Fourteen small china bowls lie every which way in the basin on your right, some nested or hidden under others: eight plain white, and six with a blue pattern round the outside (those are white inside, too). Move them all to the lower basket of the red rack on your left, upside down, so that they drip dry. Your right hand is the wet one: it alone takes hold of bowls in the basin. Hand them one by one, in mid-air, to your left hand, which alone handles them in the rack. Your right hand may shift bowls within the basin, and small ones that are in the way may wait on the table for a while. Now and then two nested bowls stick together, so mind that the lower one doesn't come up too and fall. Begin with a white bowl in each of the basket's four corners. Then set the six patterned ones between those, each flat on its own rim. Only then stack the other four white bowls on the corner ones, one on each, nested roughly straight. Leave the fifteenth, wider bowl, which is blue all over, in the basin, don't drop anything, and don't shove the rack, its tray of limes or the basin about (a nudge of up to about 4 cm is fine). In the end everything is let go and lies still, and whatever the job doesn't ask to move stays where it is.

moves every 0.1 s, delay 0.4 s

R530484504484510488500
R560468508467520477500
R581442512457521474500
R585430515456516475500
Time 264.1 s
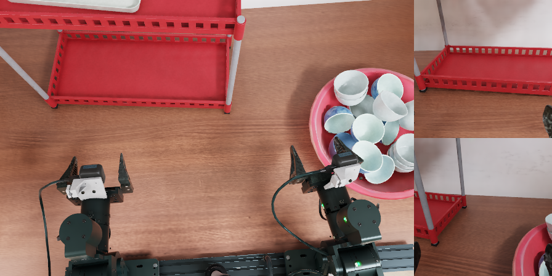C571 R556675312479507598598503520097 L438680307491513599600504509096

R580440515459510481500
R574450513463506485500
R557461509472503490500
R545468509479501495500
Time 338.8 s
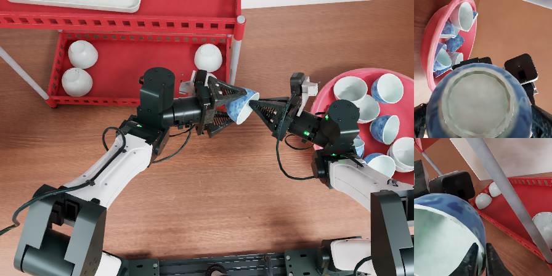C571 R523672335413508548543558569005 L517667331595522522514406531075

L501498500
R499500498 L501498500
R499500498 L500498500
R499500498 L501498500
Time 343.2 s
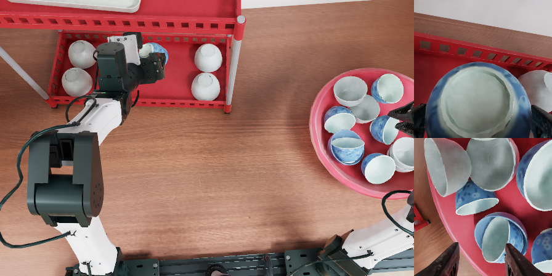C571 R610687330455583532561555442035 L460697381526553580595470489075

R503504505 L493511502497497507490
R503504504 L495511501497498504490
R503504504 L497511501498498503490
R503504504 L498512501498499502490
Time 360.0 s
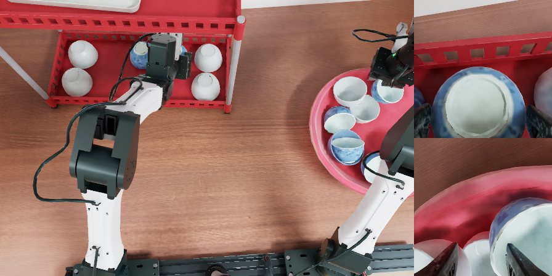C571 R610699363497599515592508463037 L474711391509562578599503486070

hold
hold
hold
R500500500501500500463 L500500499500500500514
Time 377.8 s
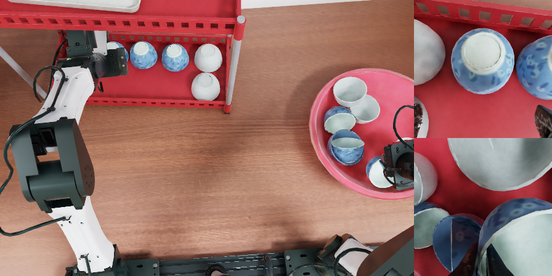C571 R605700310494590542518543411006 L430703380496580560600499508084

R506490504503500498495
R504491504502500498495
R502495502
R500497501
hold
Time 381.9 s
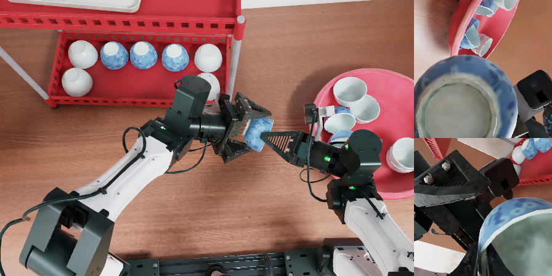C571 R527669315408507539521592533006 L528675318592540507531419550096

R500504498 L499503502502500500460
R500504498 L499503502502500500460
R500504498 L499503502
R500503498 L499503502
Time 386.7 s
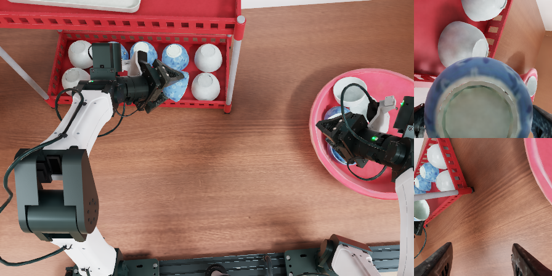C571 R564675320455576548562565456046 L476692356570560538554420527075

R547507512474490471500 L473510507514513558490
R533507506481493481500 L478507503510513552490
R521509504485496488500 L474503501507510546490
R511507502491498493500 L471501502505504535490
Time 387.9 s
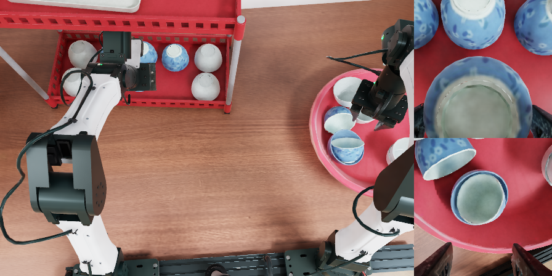C571 R590682326506599484584487448046 L452703368505587550600496497075

hold
hold
hold
hold
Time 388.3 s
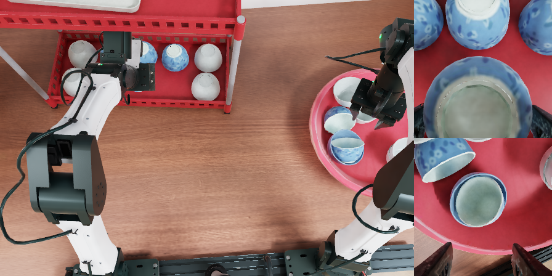C571 R590683327507598483585485449046 L451703368502587550600499497075

hold
R508531486486507487500 L501514497499494501490
R516562472473514474500 L501529495497489502490
R515562470475513476500 L501537494496488502490
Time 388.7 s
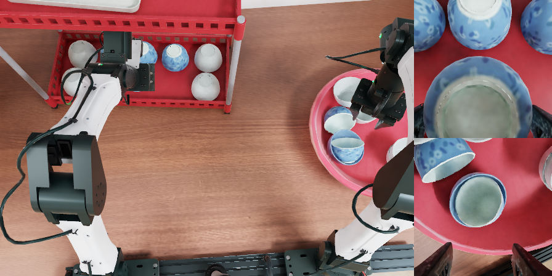C571 R590683327507598483585485449046 L451703368501587550600500497075

R515542478486510483500 L499542493495489502490
R516514487499506490500 L496537494496491501490
R515507489502503495500 L496529495497494501490
R513509486 L497520496498495500490
R514509485502502499500 L498515496498496500490
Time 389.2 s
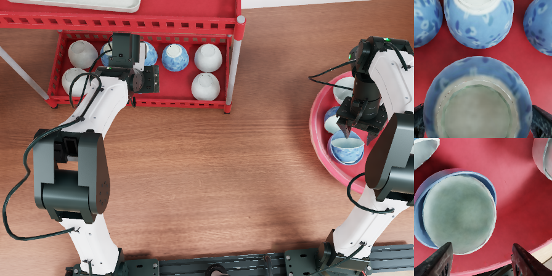C571 R592699320521589460577460450046 L452708368497586550600503502075

R512507486 L499510498498498500490
R510505487 L499507500499500501490
R507500491 L499507500
R505497493 L499507500
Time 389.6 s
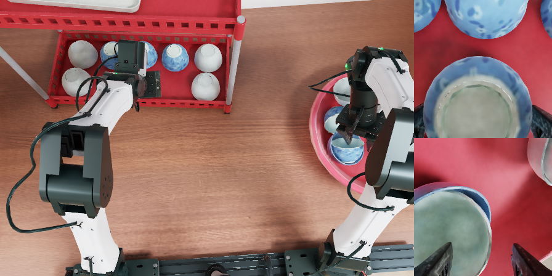C571 R595704318524588458573455448046 L451713367493587549600504506075

R503495499503499499460 L499507500499500500514
R500495504503498499460 L499507500499500500512
R500495504503498499478 L501490499500499500510
R501496503503499500494 L503475497501499501500
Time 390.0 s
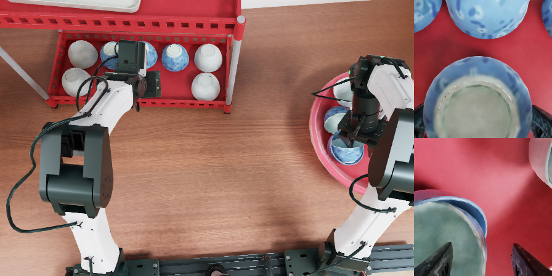C571 R596707316524588458573455448046 L451713367493587549600505506075

R501496503503499500494 L504471485500499501500
R501495503503499500494 L505465478502499500500
R501496503504499500495 L503461477504499499500
R501496503504499500495 L500467476503499498500
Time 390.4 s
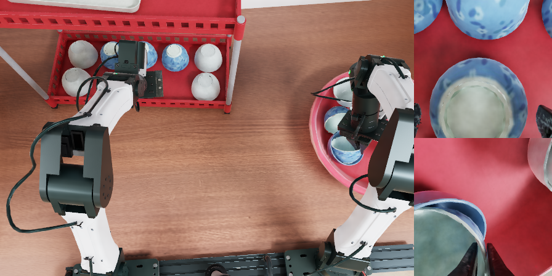C571 R597707316525587458573455449006 L451714367492587548600505506086

R501496502503499500495 L499480484
R500495501 L500489489
R500496499 L500494492
R500497499 L500494492
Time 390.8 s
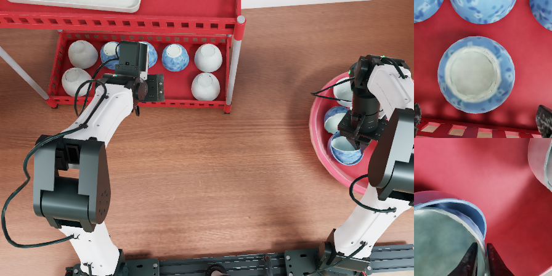C571 R597707316525588459573455449006 L452706361492587548600507504086

R503482500501500499495 L500494492
R506467501502500498495 L500493493
R503464502502500499495 L500493495
R499469503502500500495 L501494498
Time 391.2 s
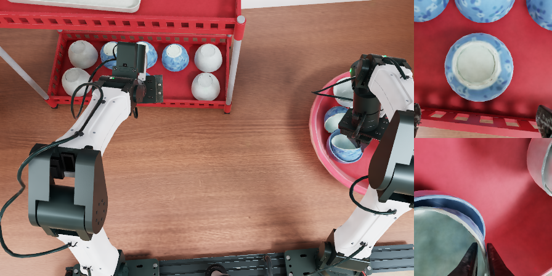C571 R597707317525589461574456448006 L452704359492587549600507504086

R499483501 L501497499
R500494501
R501498502
R501498501
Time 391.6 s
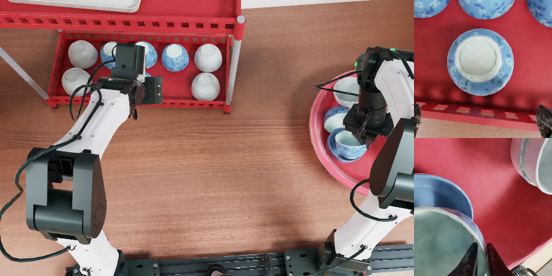C571 R597698317526589462574457448006 L452703358492587549600506505086

R501498501
R501498501
hold
hold
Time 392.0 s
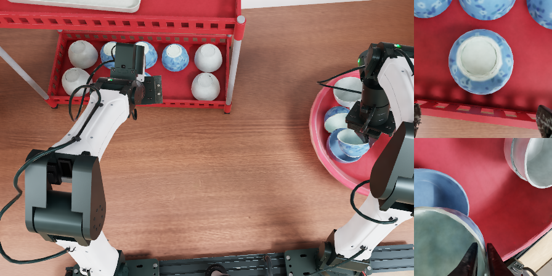C571 R597695317526589462574457448006 L452702358492587549600506506086

hold
hold
R499502500
R499502500
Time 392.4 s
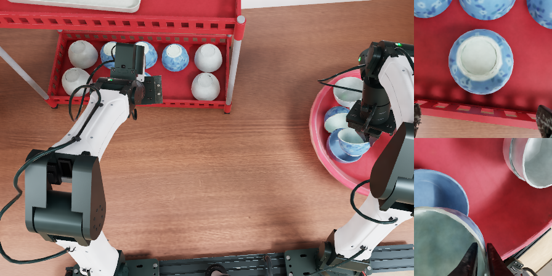C571 R597694317526589462574457448006 L452702358492587549600506506086

R500502500
hold
hold
R500502500
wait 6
R467476497521505500495 L530490474499498486500
R435451495543510500495 L560478449497496472500
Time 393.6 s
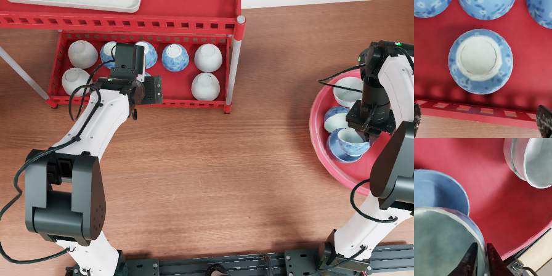C571 R597695318525589462574457448006 L452702358492587549600506506086

R413446494558514505495 L570463443492492456511
R409454495562517513495 L565451456488487445511
R416486492551518523495 L548449473483483442506
R421509490540516530495 L540446483480483442500
R424515489533513536495 L540442487478485445500
R427511488529510540495 L544440482477488446500
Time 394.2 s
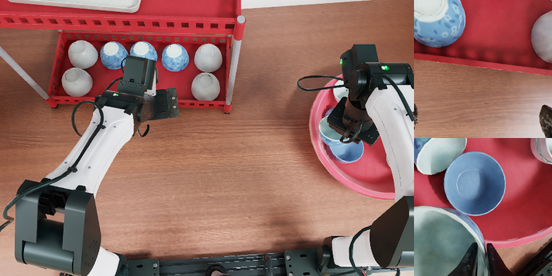C571 R577681318524597505573486433006 L468695342514589543598480509094

R430506489524507544495 L546442477473492448500
R433505489520504547495 L544444473469494449500
R438507488513500547495 L539453472467497455500
R442509486508496545495 L535461470466499459500
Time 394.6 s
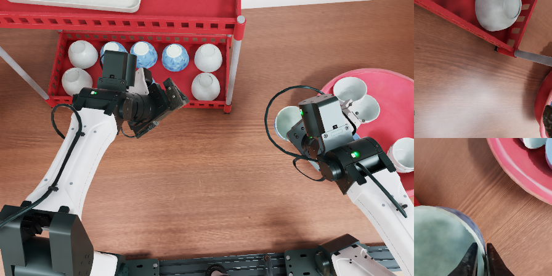C571 R549680318497584554564543436006 L479683334553579529571439535096

R452513487502494537495 L527473475474501471500
R460519488497493530495 L520482481482502481500
R475509496499495522495 L513488489491502490500
R484492502503497518495 L507493494497502495500
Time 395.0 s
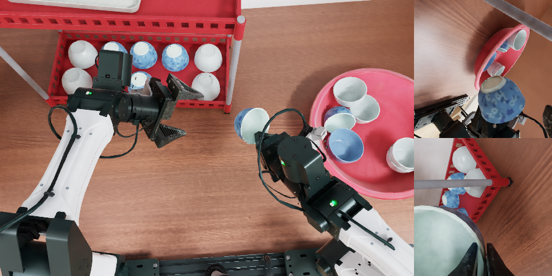C571 R527679318465557574536581454006 L491671326580557515540428557096

R492488502504499512495 L505499498
R497495499501499507495 L506502499500500499500
R500501497499499503495 L512507500
R501500496 L517512500498499501500
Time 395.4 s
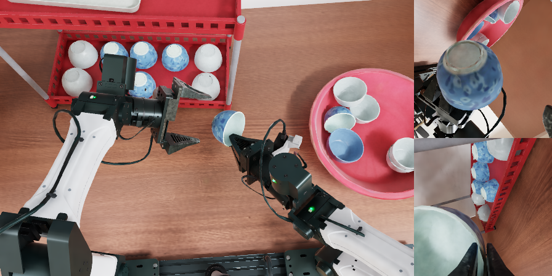C571 R512682318443535574507592461006 L497665321591541506525435572096

R501500496 L522517501496499502500
R501499496 L524520502494499502500
R501500497 L519520502493498502500
R501498498 L514521502492498502500
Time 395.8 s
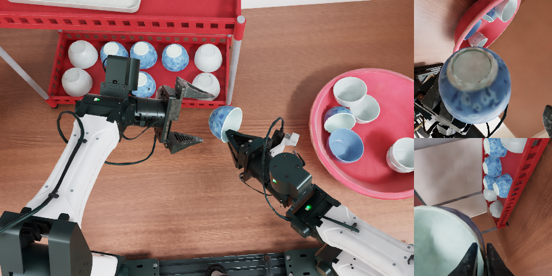C571 R510678319440528575499593464006 L500666321592539506524433570096

R501497499 L506516501493498502500
R501497499 L502509500496498501500
R500498500 L501507500497498501500
L501507500
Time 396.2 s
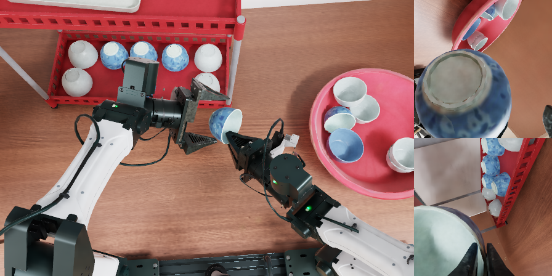C571 R510679318440528575498593463006 L507667321592539505525432569096

L501505500499499501460
L501504500499500501460
L501503501500500500460
R499503499 L501502501500500500460
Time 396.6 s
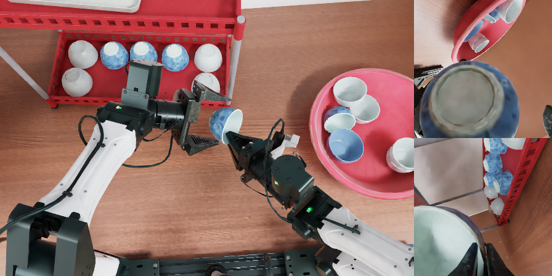C571 R510678318439527575497593464006 L507669321591540505524435572096

R499502499 L501502501500500500460
R499502499 L501502501500500501460
R499502499 L501502501
R499502499 L501502501
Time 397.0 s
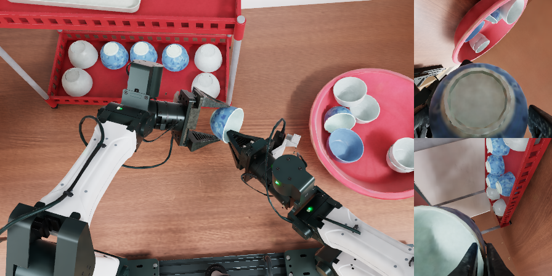C571 R510678319440526575496594465006 L508670321591540505524436573072

R499502499 L501502501
L501502501
L501502501
L501502501
L500501501
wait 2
R499500499500500500522
R499500499500500500522
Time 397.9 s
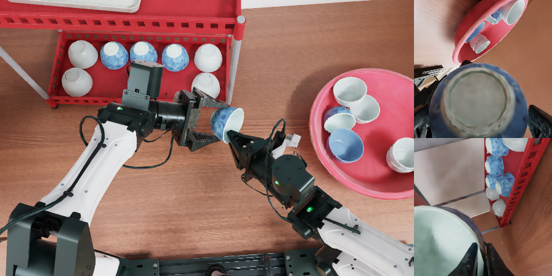C571 R510678319440526575496593465006 L508670321591541505524436573072

R500500500501500500516
R502500502 L500495500
R503500502 L500493499501501497490
R503501502 L500493499
R520497497502505496500 L488490511507500499490
R537492492505508491500 L476487523514499500490
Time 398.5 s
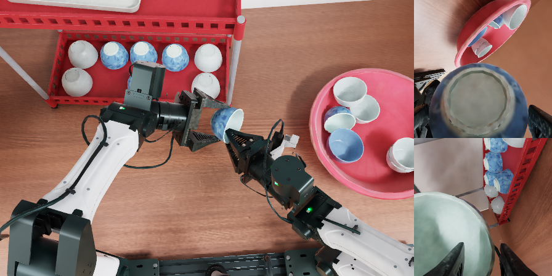C571 R510678318438526574497593464027 L508672322590543506526437573072

R568491498507516480500 L450496534530496511490
R591491510509523469500 L429510539542494521490
R598494517507525463500 L419520539548494532490
R593487518506521461500 L417521537549495539490
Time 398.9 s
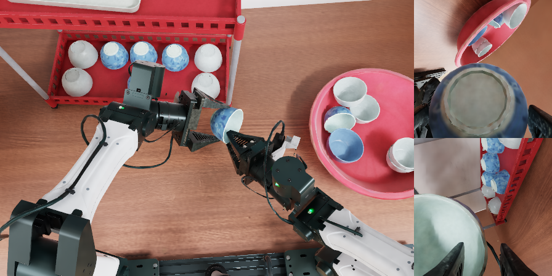C571 R510679317439528574499593464027 L508672321590543506526436573072

R584487520501515462500 L419520534546496544490
R578493519495510464500 L419519533542497547490
R572500517490506467500 L417525532534497550490
R569504516486504470500 L415530532528496553490
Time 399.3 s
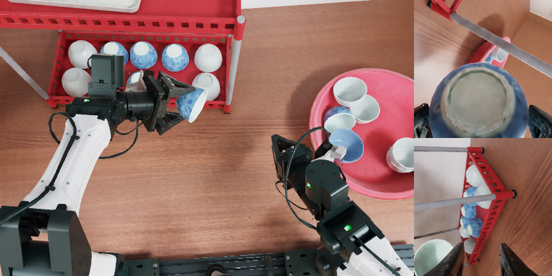C571 R540682316469544584521589461027 L485674336580551531534419547072

R558500514488501476500 L414531532521496555490
R548496512490500480500 L413536531515495557490
R527500506493498488500 L420532535509494555490
R512503502495498494500 L426522540506494553490
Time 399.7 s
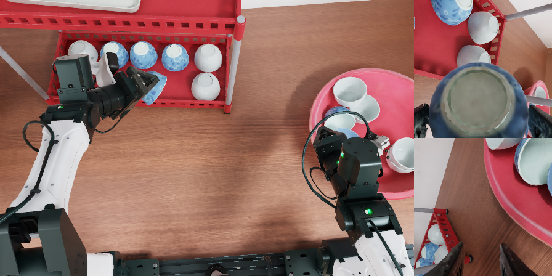C571 R568685321503559581543572446027 L461679349553560560567427513072

R504500502498499498500 L450531534498495544490
R503496502 L470539528493496537490
R503494502 L483530514493496525490
R503493502 L490514508496497516490
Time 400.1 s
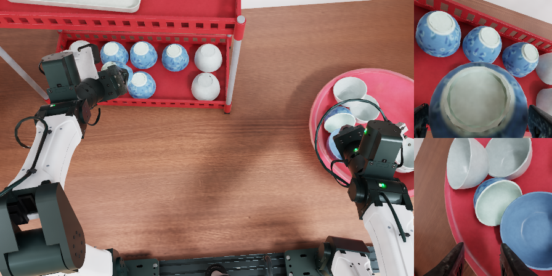C571 R582690323516569571553554435027 L438688361519566573595468505072

R504493502 L488495506501496510490
R503493502 L488490506503496507490
R503493502 L491493504502497505490
R502493503 L493493504502497504490
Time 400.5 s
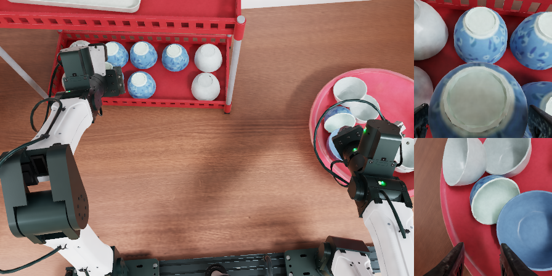C571 R582691323515570570555553435027 L431702368497574567600499505072

R502494502 L494493504502498503490
R501497501 L496494504502498502490
L498496502
hold
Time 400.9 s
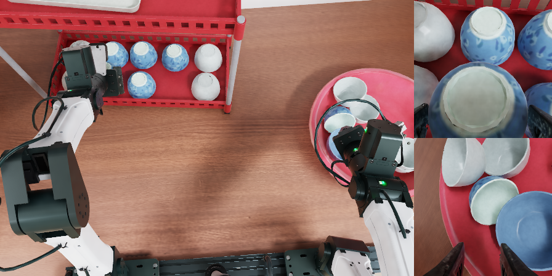C571 R582691323516570569555552435027 L429701368493574567600504506072

hold
hold
hold
hold
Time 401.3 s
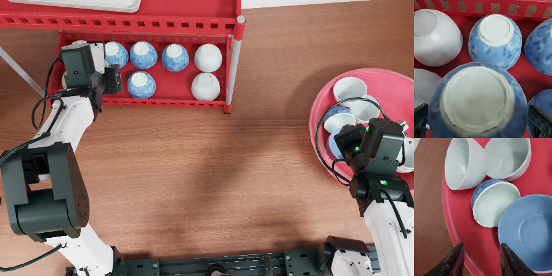C571 R583689324516570570554553435027 L428700369489572568599506508072

R506514519505499521500 L502511500497500499490
R511529538509498543500 L502522501495501498490
R505535535507495544500 L502536495493500498490
R487533522504490539500 L502548488490500498490
R478510515506491523500 L501535492494500498490
R480505510503493512500 L501522497497500499490
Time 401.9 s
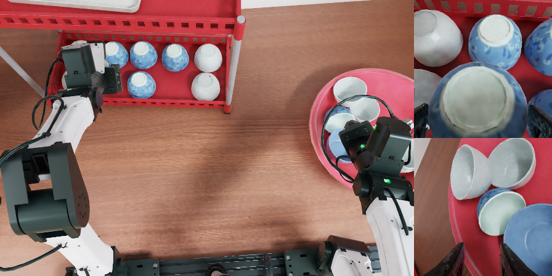C571 R585688326515567573552558437027 L428700370489572568599507509072

R484507509500496505500 L501516496497500499490
R488510512499498501500 L501516493496500499490
R489513515 L501517493496500499490
R493515516 L501517493496500499490
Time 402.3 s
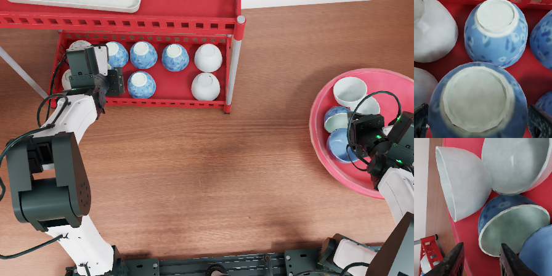C571 R589699336490563577526576441027 L428706371490574567599507508072

R496515512 L501517493495500498490
R498514509499499499500 L501517492495500498490
R498510505 L501515493496500499490
R497506504 L501510493497500499490
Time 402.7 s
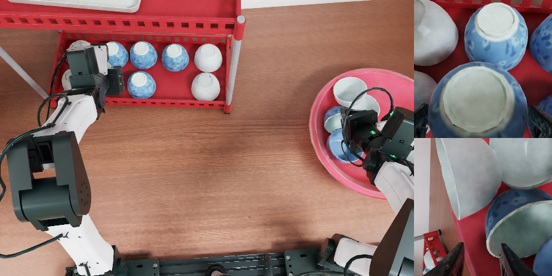C571 R586701339486562577526578443027 L427706372489573567599507508072

R497504502 L501508494
R497503502 L501506495
R496504501 L500504496
R496504501 L500503497
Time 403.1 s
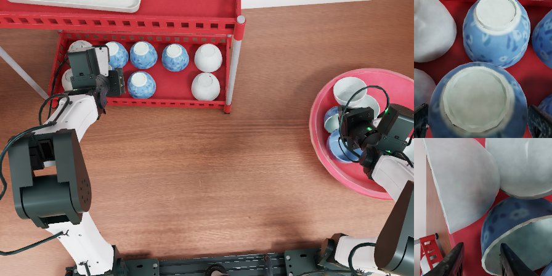C571 R586704343486562577526577442027 L427708371490574566599507508072

R497504500 L500502498
R498504500
R499503499
R499502499
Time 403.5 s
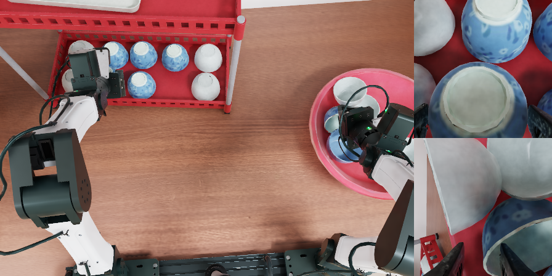C571 R586704343486562577526577442027 L428710370490575565599507508072

R500502499
R499501499
hold
hold
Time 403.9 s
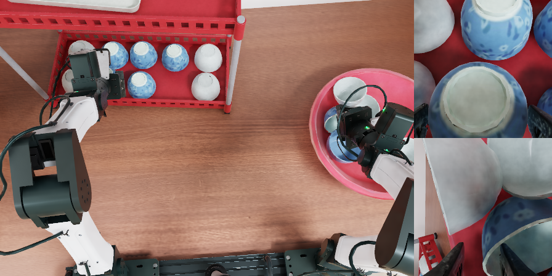C571 R585705343485562577527577442027 L428710370490576565599507508072

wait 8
R500501499500500501473 L500499501500500500514
R500501499500500501473 L500499501500500500512
R500501499500500501491 L500499501500500500510
hold
hold
hold
